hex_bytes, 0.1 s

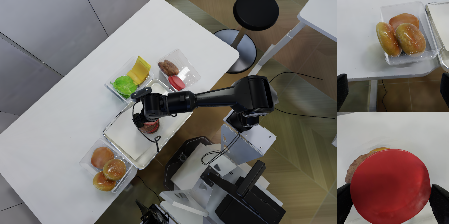R -75 635 135, -17 98 8, 89 12 45, 82. L -137 589 -217, -61 60 52, 68 7 73, 100. Camera 745, 0 97 23, 100 0 0

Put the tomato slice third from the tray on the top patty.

7F07DC80B7F4816799355800800800800800800000
